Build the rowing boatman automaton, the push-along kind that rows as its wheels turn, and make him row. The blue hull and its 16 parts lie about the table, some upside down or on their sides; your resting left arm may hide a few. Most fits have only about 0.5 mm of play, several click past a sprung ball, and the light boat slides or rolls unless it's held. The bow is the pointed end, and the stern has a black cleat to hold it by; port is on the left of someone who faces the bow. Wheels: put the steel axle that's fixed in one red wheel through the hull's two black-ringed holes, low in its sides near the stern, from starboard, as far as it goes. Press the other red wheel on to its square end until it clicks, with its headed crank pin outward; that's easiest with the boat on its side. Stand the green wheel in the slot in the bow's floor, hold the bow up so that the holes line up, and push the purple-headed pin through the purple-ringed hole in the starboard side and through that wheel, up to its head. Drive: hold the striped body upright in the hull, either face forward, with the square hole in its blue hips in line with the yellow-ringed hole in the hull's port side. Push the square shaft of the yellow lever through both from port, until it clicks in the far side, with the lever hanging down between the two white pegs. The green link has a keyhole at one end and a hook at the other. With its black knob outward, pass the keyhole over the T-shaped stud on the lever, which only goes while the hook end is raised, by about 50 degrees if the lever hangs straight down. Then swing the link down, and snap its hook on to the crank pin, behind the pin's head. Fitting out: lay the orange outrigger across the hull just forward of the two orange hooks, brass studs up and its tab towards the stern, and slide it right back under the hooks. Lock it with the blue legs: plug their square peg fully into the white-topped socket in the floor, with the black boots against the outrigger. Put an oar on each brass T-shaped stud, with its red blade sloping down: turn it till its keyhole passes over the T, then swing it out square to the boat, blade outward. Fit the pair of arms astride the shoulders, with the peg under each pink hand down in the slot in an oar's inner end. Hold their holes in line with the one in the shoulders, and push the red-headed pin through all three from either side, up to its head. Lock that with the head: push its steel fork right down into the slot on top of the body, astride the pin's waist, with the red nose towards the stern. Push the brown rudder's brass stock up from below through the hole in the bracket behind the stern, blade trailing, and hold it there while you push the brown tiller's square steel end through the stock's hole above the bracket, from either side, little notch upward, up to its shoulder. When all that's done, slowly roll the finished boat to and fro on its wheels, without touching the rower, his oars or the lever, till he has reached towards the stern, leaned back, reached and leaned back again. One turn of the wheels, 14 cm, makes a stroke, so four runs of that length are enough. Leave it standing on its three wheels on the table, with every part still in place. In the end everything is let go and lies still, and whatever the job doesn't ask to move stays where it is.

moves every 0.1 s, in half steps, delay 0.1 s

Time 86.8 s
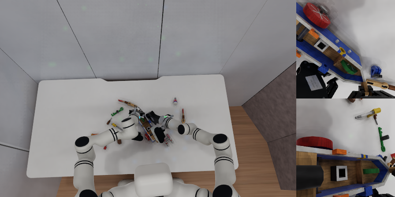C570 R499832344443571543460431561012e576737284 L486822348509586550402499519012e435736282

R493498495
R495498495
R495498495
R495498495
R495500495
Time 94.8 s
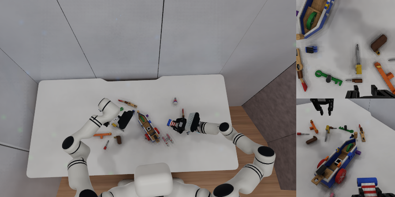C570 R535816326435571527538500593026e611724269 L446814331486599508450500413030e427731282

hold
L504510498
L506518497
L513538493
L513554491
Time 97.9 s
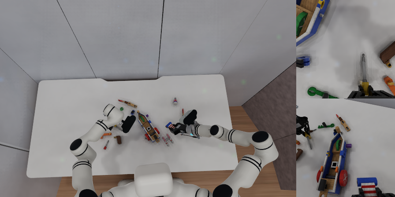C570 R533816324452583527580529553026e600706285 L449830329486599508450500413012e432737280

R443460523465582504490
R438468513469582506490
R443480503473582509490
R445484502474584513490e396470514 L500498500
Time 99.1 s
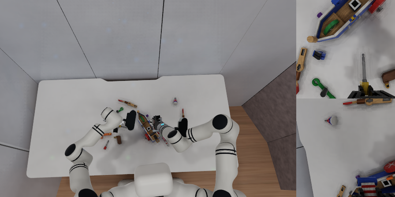C570 R507808329472584546492546412026e571707297 L458824325498599512492512401012e427741274

R467520490485574561490 L576506451499422462490
R465520490484572565490 L574506454494426463490
R473522491485560557490 L552512468495448473490
R475526489486548551490 L535514478496472483490e499516472
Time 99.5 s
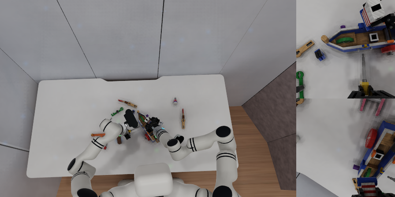C570 R500809329463574557431520430026e577728289 L473825316516598515548505413012e428751262

R485524492492528531490 L517514490497486492490e491502491
R493524491497510512490 L504510498
R496514498 L498508500
R498510500 L498504498
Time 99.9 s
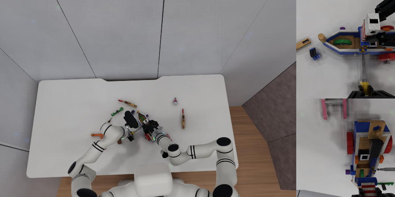C570 R497813328460569560418502443026e580740281 L476827314520597515556501417012e428753259

R498504500
Le492494503
Le492494503
hold
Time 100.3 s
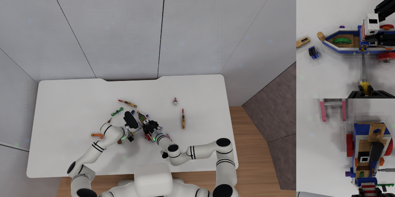C570 R497814328460569560418502443026e579741280 L476828314520597515557501418012e427753259

hold
hold
hold
hold
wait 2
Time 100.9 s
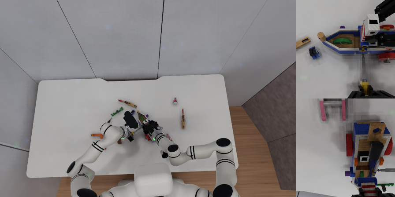C570 R497814328460569560418502443026e579741280 L476828314520597515557501418012e427752259

R500502502496502500490
R502502502494502497490
R500502502
R500504502
R502506502
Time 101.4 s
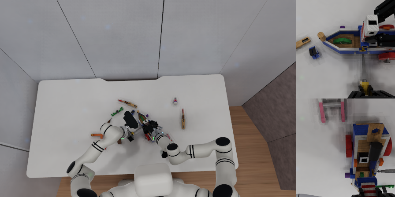C570 R497815328461571559417501444026e579740281 L476828314520597515557501418012e427752260

R500506500
R500508500
R500508498
R500508498
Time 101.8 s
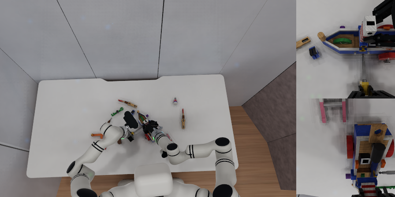C570 R497816328461571559417502444026e578740281 L476828314520597515557501418012e427752260

R500508500
R500510500
R502516498
R500500500500500500490
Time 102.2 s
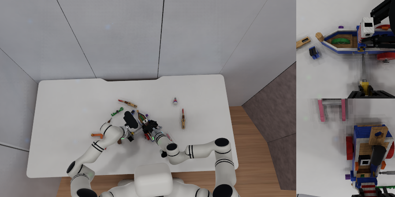C570 R496817329460570560418502443026e578741281 L476828314520597515557501418012e427752260

R500500500
hold
hold
hold
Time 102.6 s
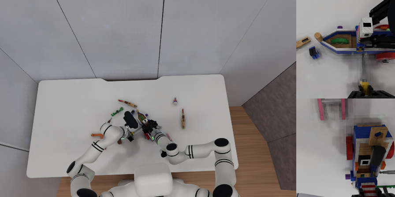C570 R496817329461570560417502444026e578741280 L476828314520597515557501418012e427752260

hold
hold
hold
hold
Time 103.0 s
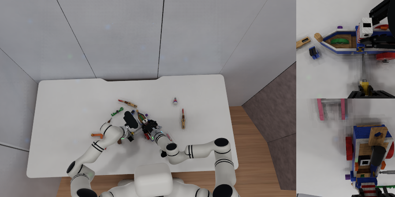C570 R496817329461570560417502444026e578741281 L476828314520597515557501418012e427752260

hold
R500498498
R500496498
R500496500
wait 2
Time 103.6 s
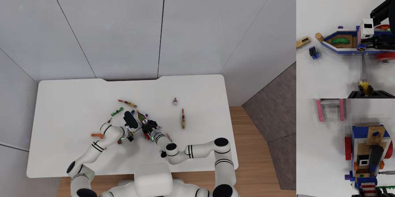C570 R496817329461571559417501444026e577741281 L476828314520597515557501418012e427752260

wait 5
R504502500
R506504501498500500490
R506506501
R504508500
R502512500
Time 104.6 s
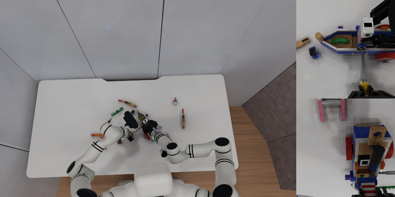C570 R496817329460571559418501443026e578740281 L476828314520597515557501418012e427752260

R500500500
R500500500500500500490
hold
hold
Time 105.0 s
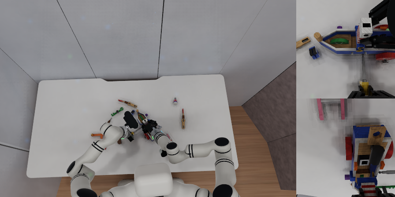C570 R496817329460570559418501443026e578741281 L476828314520597515557501418012e427752260

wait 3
R502498500
R502494500
R500496500
hold
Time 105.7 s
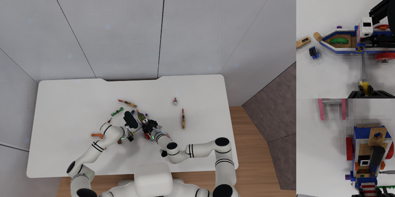C570 R496816329460571559418501443026e578740281 L476828314520597515557501418012e427752260

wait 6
R500502500
R502504502498502500490
R502506502
R498506500
R498510500
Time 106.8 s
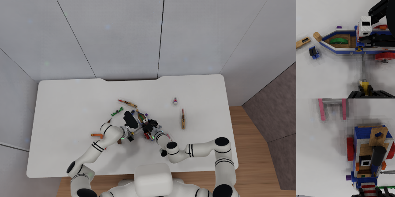C570 R497817330461571559417501444026e578741281 L476828314520597515557501418012e427752260

R500514500
R500514498
R500512498
R500508498
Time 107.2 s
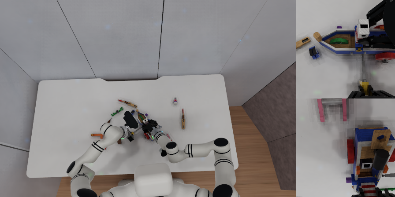C570 R496819330461571559417501444026e577741281 L476828314520597515557501418012e427752260

R500506498
R500506498
R500506498
R500504498
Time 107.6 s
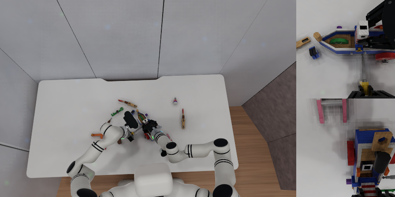C570 R496820330461571559417501444026e577742280 L476828314520597515557501418012e427752260

hold
hold
L500500504504500502490
L497500508
L495500507506500503490
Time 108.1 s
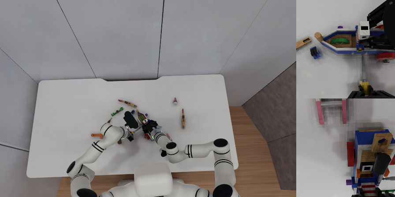C570 R496820330461571559417501444026e577742280 L476828315519597516557503418012e427752259

L495500507506500503490
L503500506
L511500507e498492516
L513500508e498490518
